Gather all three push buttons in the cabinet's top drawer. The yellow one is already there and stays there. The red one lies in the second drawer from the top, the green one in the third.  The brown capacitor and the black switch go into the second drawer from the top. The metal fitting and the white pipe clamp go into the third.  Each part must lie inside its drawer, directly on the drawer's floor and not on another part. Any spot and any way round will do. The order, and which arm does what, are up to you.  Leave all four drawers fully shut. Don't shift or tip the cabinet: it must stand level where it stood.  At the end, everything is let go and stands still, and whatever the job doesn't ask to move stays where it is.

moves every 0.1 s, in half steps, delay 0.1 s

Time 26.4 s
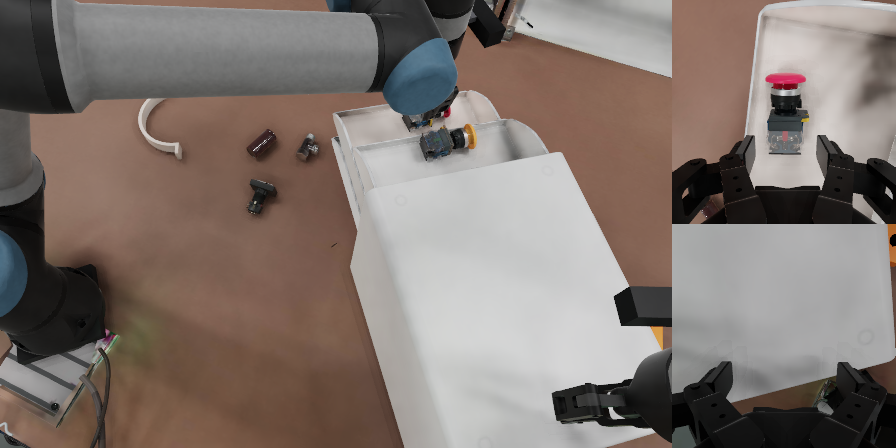C564 R572631256501600497600499498085 L539659378500600500538500408051

L500526500
L500528500
L498538501
L498526501
L498516501498500501460
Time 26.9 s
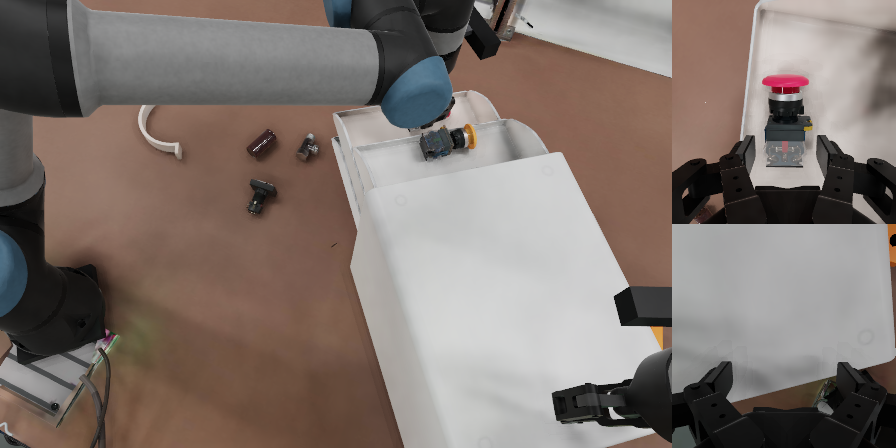C564 R572631256501600497600499498085 L539664378500600500538500408051

L498506501498500501460
L498504501500500500460
L498500501500500500464
L498498501500500500466
L498496501500500500466
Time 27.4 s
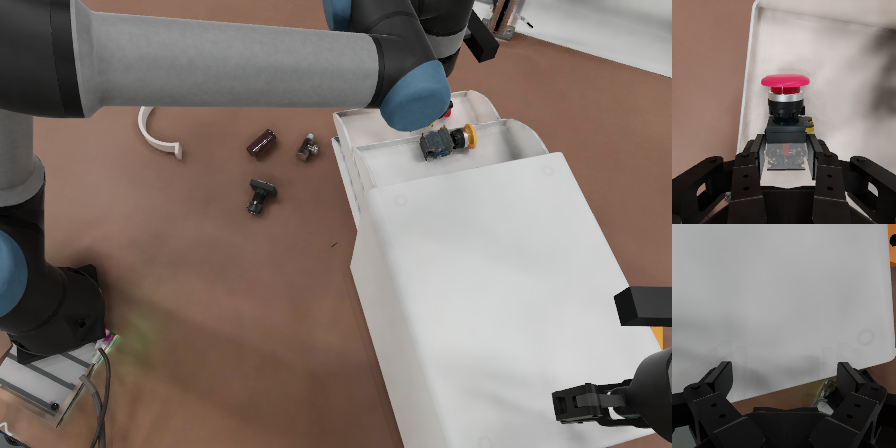C564 R572631256501600497600499498085 L539664378500600500538500407034

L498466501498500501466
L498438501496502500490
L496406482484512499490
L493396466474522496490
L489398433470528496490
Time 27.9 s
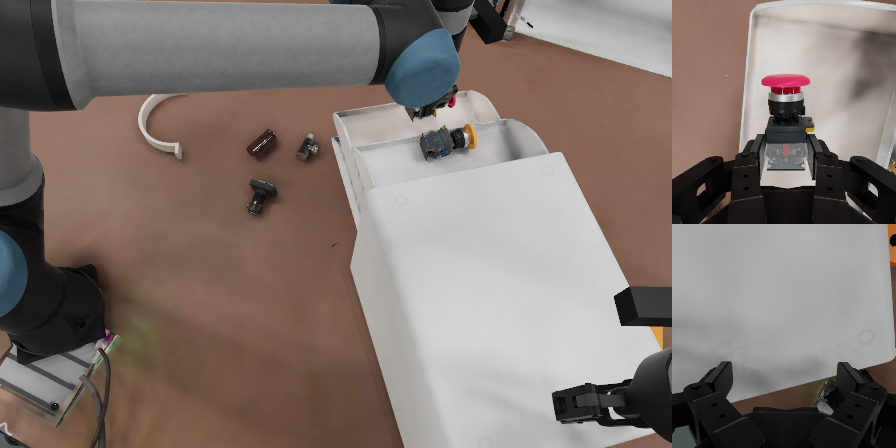C564 R572631256501600497600499498085 L539653375500600494534494406034

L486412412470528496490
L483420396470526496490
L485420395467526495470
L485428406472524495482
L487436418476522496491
